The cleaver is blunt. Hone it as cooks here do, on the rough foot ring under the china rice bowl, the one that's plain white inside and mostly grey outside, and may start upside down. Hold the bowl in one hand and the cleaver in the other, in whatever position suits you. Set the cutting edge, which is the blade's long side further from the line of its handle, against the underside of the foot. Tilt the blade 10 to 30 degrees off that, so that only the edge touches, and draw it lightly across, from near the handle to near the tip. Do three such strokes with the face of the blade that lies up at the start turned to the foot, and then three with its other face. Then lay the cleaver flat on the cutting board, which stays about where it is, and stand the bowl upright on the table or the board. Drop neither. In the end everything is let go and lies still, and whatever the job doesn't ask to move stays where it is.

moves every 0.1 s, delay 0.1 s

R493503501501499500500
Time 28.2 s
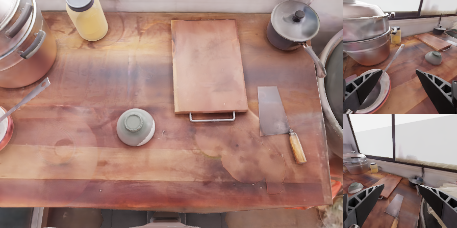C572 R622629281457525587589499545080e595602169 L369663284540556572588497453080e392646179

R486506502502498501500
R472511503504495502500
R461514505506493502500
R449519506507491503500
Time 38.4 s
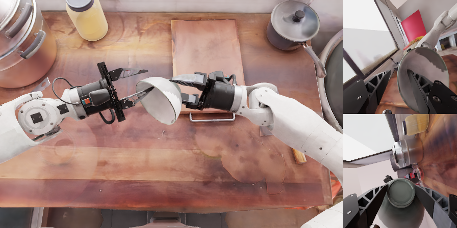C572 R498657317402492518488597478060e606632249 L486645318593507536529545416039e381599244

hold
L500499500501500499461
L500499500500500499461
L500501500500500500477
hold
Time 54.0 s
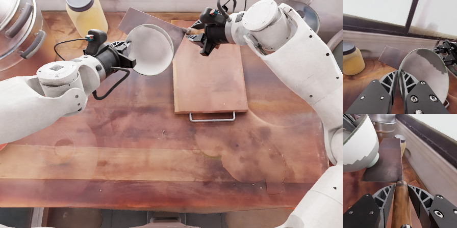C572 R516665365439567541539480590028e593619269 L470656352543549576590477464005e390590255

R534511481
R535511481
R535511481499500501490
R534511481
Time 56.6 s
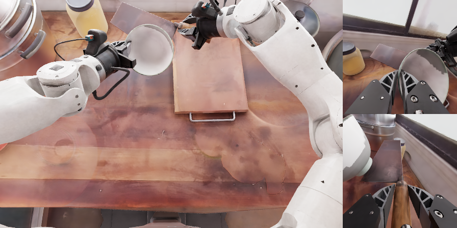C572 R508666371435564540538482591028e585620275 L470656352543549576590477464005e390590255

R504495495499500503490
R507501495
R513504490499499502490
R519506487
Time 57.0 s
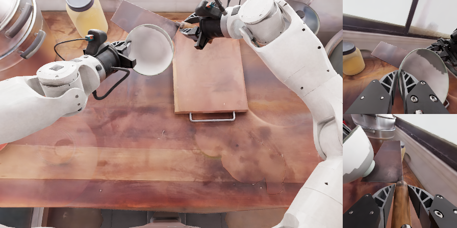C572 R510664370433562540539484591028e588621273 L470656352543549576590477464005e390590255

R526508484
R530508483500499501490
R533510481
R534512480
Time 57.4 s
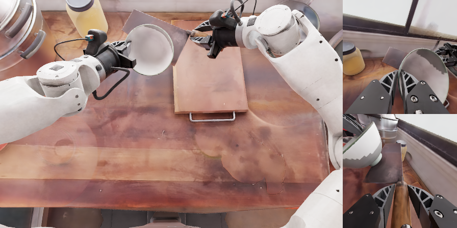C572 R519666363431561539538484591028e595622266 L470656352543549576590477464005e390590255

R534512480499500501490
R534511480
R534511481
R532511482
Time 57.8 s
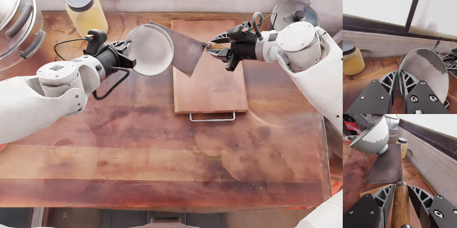C572 R531669355430560539537485591028e603622257 L470656352543549576590477464005e390590255

R528510484500500501490
R525509485
R520508487
R515507490499500501490
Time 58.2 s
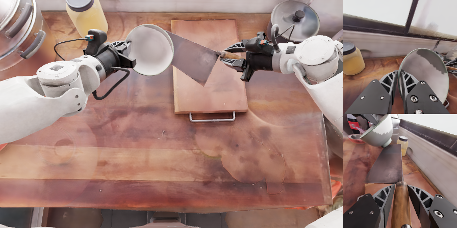C572 R541671349429559539538485591028e608623249 L470656352543549576590477464005e390590255

R508509496
R504512501
R498510500494501502490 L499500499500501497496
R494508496489501504490 L499499498500502494496
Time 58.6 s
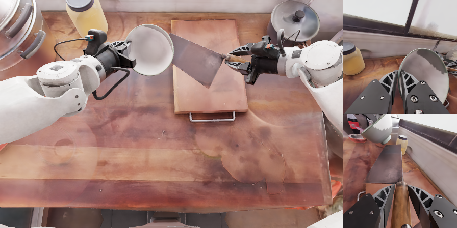C572 R544674348428558539539487591028e608623248 L470655352544549576590476463005e389591254

R487508492480504509490 L496497495500502488496
R483510490473507514490 L495496492500503483496
R474511486469508519490 L493496490500504478496
R470511483466510523490 L492495488500505475496
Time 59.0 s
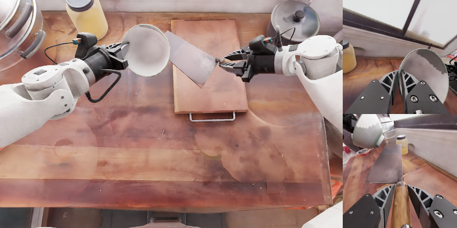C572 R539676346421554528545523586028e606625252 L469654349556539573581459459005e384598249

R463509481468510527490 L490495489499504474496
R460508481471510529490 L490495489499504473496
R453504479475509531490 L490495489500504474496
R447500480478508532490 L490495489500504475496
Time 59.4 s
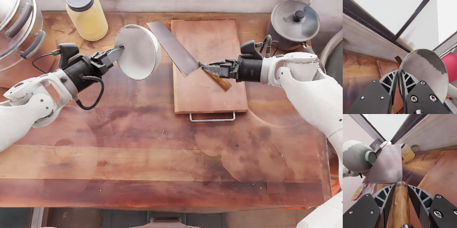C572 R523676341407526524536572559028e603633255 L466651344573515567556431455005e378608242

R442494483483505531490 L491495489500504476496
R439490486486504530490 L491496490499504478496
R443487489490502527490 L493498492499503481496
R449489490493500523490 L495498493500503484496
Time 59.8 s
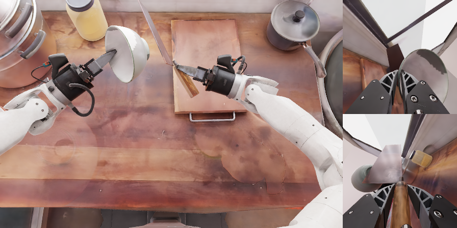C572 R501670338406488532503591541028e598644256 L462648340577490562527416453005e377613241

R464491493495499517490 L498499494500502490496
R475494495497499511490 L499499497500501494496
R488497498499500505490 L501497498500501496496
R495499497 L501499499
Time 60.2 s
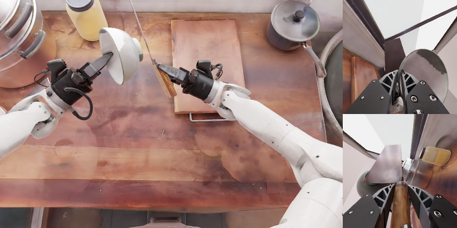C572 R489667337410471534484592536028e591652260 L461648338577480561514412454005e378615243

R499499498 L501498499e501496503
R499499498 L502498499e501496503
R499499498 L502497500
R499499498 L501497500
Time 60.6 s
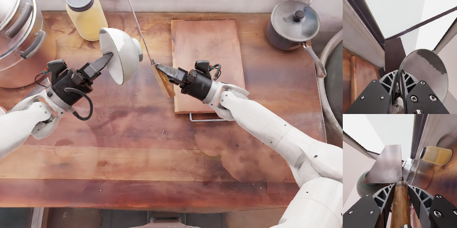C572 R488667337410471534483592536028e590653260 L461648338577480561513412454005e378614243

hold
hold
hold
hold
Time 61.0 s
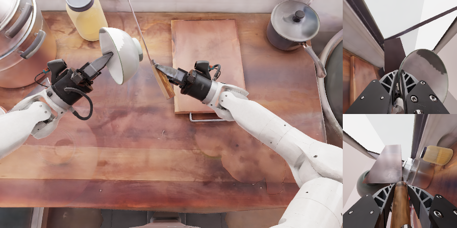C572 R488667337411470533483592536028e590653260 L461647338577479561513412454005e378614243

hold
R495501496499498501490
R489502491498497501490
R489502492499497499490
R492502495500498496490
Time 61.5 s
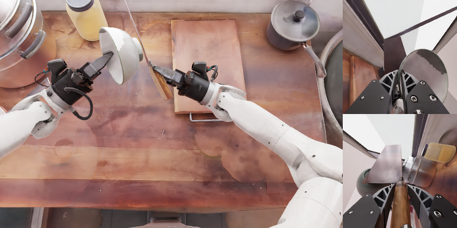C572 R485667335410470531481592535028e590653260 L461647338577479561513412454005e378614243

R498501495501499497490
R502501493501499498490
R506505484
R509507477500498498490
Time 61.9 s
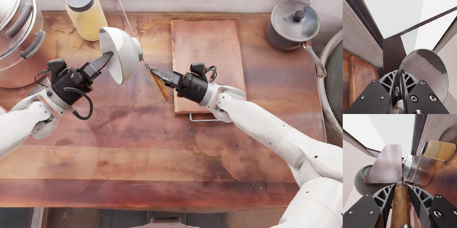C572 R485667333409472530483592535028e591652260 L461647338577479560513412454005e378614243

R512509472
R514509470500499498490
R515510467
R516510466500499499490
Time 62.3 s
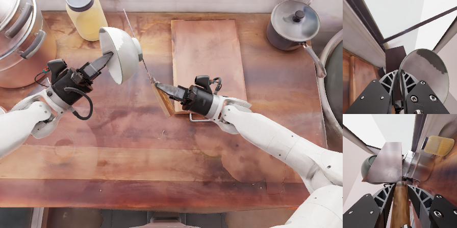C572 R488669321408473528484592535028e597650253 L461647338577479561513412454005e378614243

R517511467
R517511467500499498490
R516511469
R515510470499499499490
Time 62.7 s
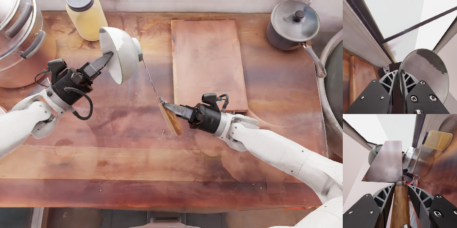C572 R494672307407474526484592536028e603648246 L461647338577479561513412454005e378614243

R514509473
R513508476
R510507481500499499490
R508506485
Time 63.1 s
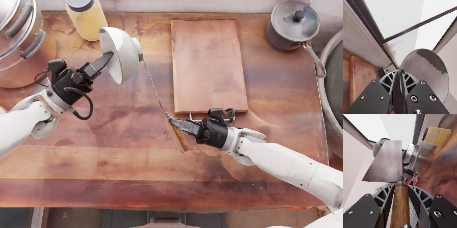C572 R498674297407474525484592536028e607645240 L461647338577479561513412454005e378614243

R506504499
R506504509
R497498530
R487493546
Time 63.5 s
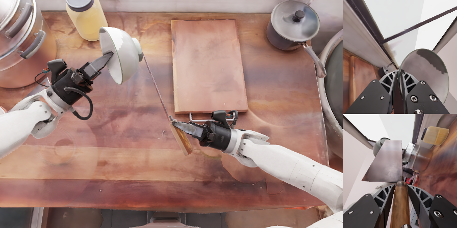C572 R500676298406475525484592535028e606645240 L461647338577479561513412454005e378614243

R477487557
R472486561
R471484558
R471485554
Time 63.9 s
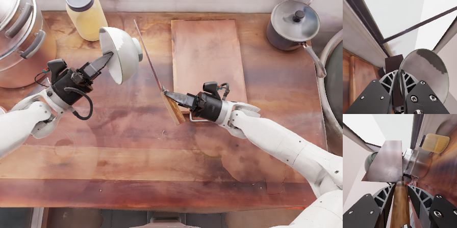C572 R493672321407475525485592535028e598649252 L461647338577479561513412454005e378614243

R477488537
R483491522
R492497510
R498499504
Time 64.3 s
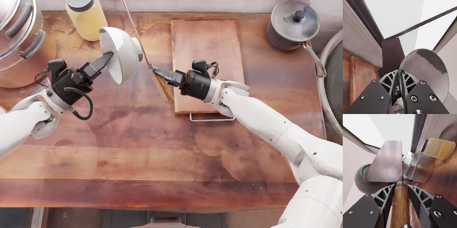C572 R486668334406474524484592536028e590651262 L461647338577479561513412454005e378614243

hold
hold
hold
R501500502
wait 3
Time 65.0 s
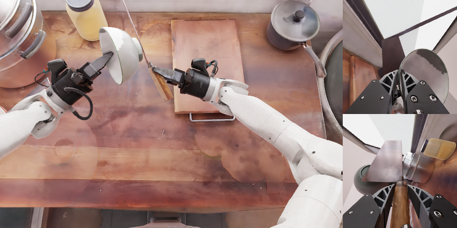C572 R486668335406475524484592536028e589651262 L461647338577479561513412454005e378614243

hold
R496499497501500499490
R492497493502500499490
R495497490
R500500491501499499490
R505504484
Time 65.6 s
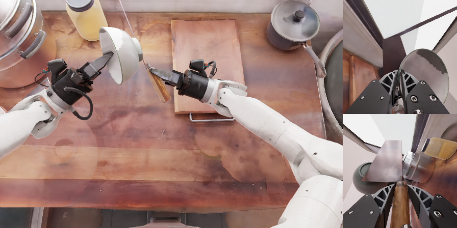C572 R484667333406475524486592537028e590651261 L461647338577479561513412454005e378614243

R507506477501498499490
R510509470
R512508467500498499490
R514509465
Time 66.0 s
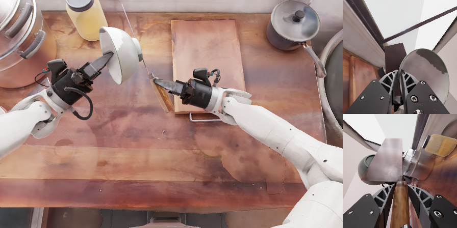C572 R487669324405476522486591538028e595650257 L461647338577479561513412454005e378614243

R515509465500498499490
R515510464
R515509465
R514509466499499499490
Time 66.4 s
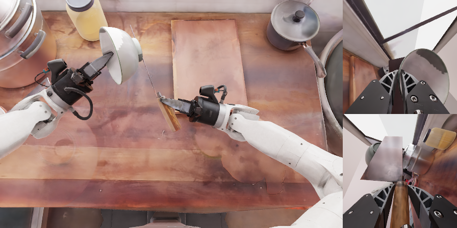C572 R492671311405477520487591539028e601647249 L461647338577479561513412454005e378614243

R514509467
R512507471
R511507473499499500490
R509506479
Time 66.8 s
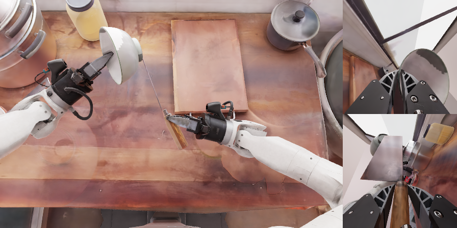C572 R496674299404478520487591538028e606644242 L461647338577479561513412454005e378614243

R506505483500499500490
R505503496
R505502508
R496497529
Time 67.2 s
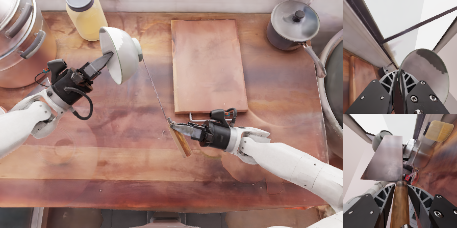C572 R499676295404478519487591538028e607643240 L461647338577479561513412454005e378614243

R487491544
R477486555
R471485559
R469483556
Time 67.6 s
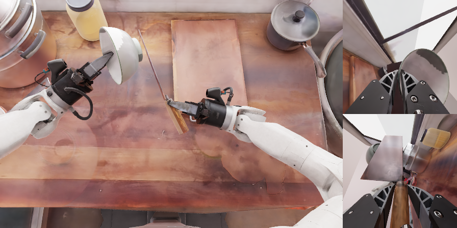C572 R496673314404479520488592537028e601647250 L461647338577479561513412454005e378614243

R470484552
R477488535
R482491521
R490496508
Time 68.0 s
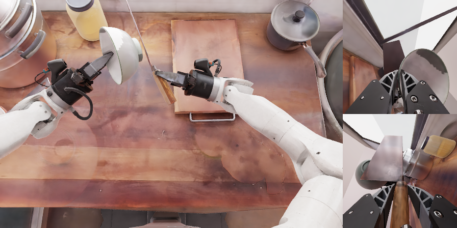C572 R487668333404478519487591538028e590650262 L461647338577479561513412454005e378614243

R495498502
hold
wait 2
R495499496500500499490
R491497494501500498490
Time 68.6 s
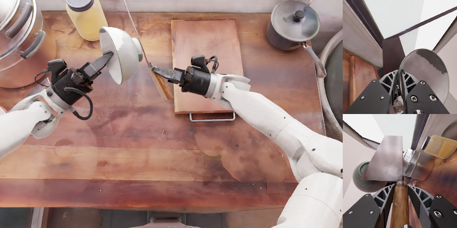C572 R485668334404479519487591538028e589650264 L461647338577479561513412454005e378614243

R495497492
R501499492501499499490
R505502484
R508505477501498499490
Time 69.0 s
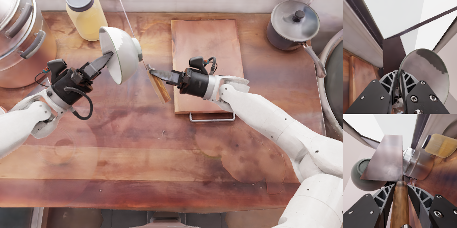C572 R484667332404480518489591539028e590649262 L461647338577479561513412454005e378614243

R511508470
R513508468500498499490
R514509466
R515509466
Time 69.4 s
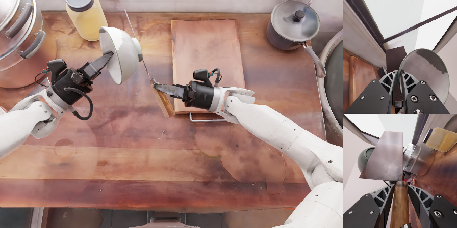C572 R488669320403481516489591540028e596648256 L461647338577479561513412454005e378614243

R515509464499499499490
R516510465
R515509467500499500490
R514509468
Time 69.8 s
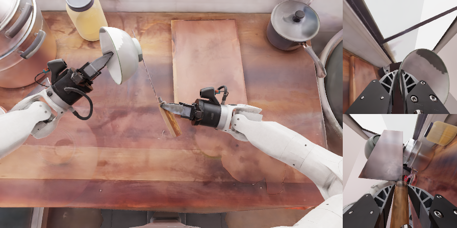C572 R492672307403482515489591540028e603645248 L461647338577479561513412454005e378614243

R513507471500499499490
R512507473
R509505479
R507505484499499500490
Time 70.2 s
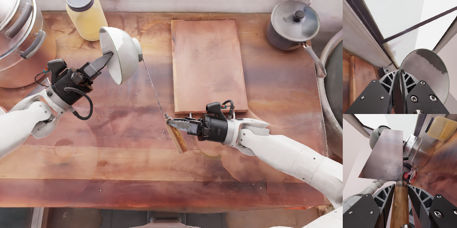C572 R497674296402483513489591541028e607643242 L461647338577479561513412454005e378614243

R508503493
R509504499
R510505502
R510505503
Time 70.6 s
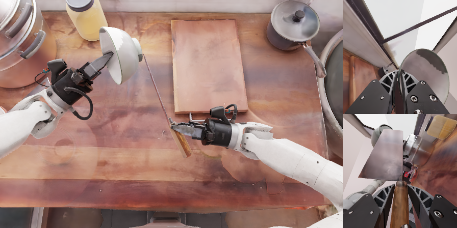C572 R500675294402482513489591541028e608642240 L461647338577479561513412454005e378614243

R506503502
R502502500
hold
R501500498
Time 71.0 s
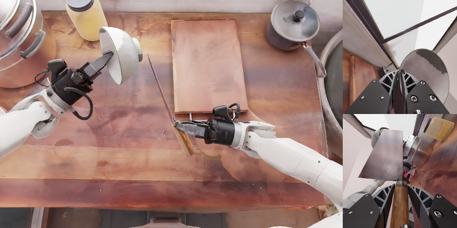C572 R502676295402483513489591540028e608641240 L461647338577479561513412454005e378614243

R501500498
R500500498
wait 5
R505502504500501498490 L500505498499501504496
R510504509500502496490 L500510496499502508496
R519507523501506489490 L499516493497503515496
R525507533502510482490 L499523490496504522496
R531503545504514475490 L497526487496506527496
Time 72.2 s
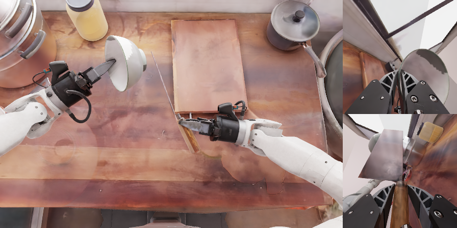C572 R507679300402494518502592540028e610638238 L461655335582496557527415456005e377613240

R534501551505516469490 L497530485495508530496
R536496556505516466490 L498530486495510531496
R535493556505515464490 L499531485495512531496
R533493555505513464490 L499531485495514530496
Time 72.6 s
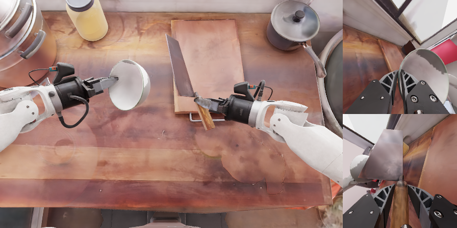C572 R522683319417539538553578535028e613629234 L460670328581539545558432455005e376610237

R530494553504512465490 L499533484493515529496
R524504551503510468490 L498534485493515528496
R521512549502508470490 L497535486493516528496
R517524542500507474490 L498536488493515523496
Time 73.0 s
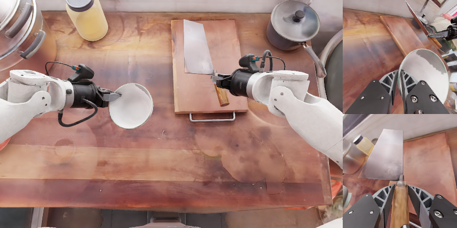C572 R537687339456574550589539522028e610628243 L459684321564573523571456444005e382600247

R513532536500506477490 L498535490493512518496
R510537527499504482490 L498534493495507511496e514503525
R505537520499503487490 L499532496498504506496e508511518
R503535512499502492490 L499528497499501502496
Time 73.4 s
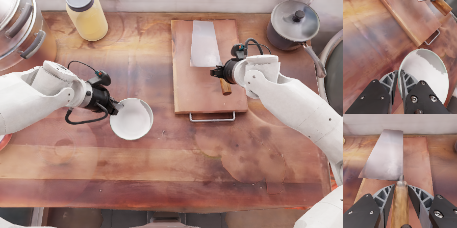C572 R545700352484585551599510514028e601632258 L458698318548587509570469436005e391596259

R500532505500501496490 L500523499
R500524502 L499517501
R501519500 L499512500
R501510501 L499507501
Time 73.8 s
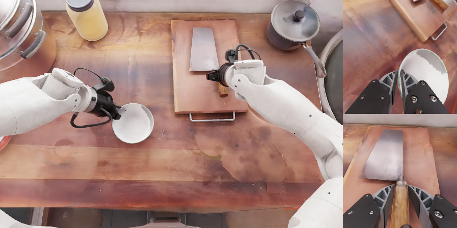C572 R545712354489585551599505513028e597636262 L458706317547588509570469436005e392600263

R502506501 L499505501
R502502502 L500502501
R502501501
R502501501
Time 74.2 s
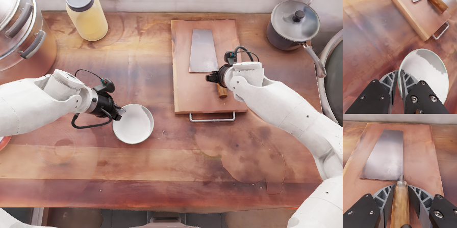C572 R545714354489585551599505513028e597637262 L458708317547588509570469436005e393601263

R502501501
R502501501
R502501501
R502501501
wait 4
R501500500499500500529 L500500500500500500530
R501500500499500500529 L500500500500500500530
R500500500500500500523 L499501500499500500521
hold
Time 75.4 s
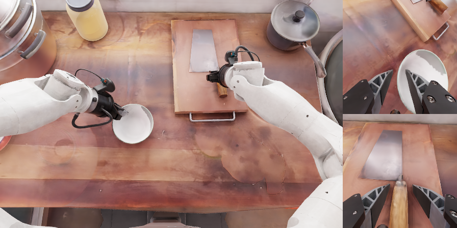C572 R546714354490586551599504512054e597637262 L459708317547588509570469436032e393601264

R498499499
hold
hold
R500496500 L497496499
